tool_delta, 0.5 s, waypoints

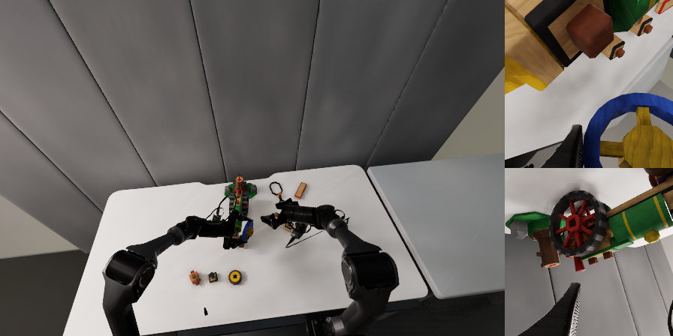R 51 807 467, -72 57 39, -62 -28 -73, 90. L -44 850 418, 80 57 22, 27 -65 71, 78. Camera 1007, -2 76 65, 100 3 0

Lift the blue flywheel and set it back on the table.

R449376469553492519501 L474472521515510566460
